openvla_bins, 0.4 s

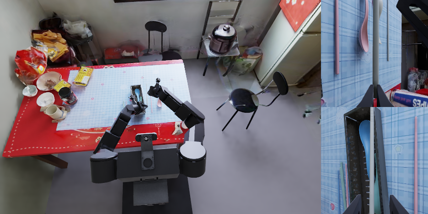R -81 -105 1356, -55 6 83, 82 24 52, 29. L -107 -4 1324, 71 -15 69, 57 -45 -69, 3. Camera 1259, -1 -50 -87

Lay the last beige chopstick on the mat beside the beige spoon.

128 129 128 128 128 128 72 128 129 128 128 128 128 0
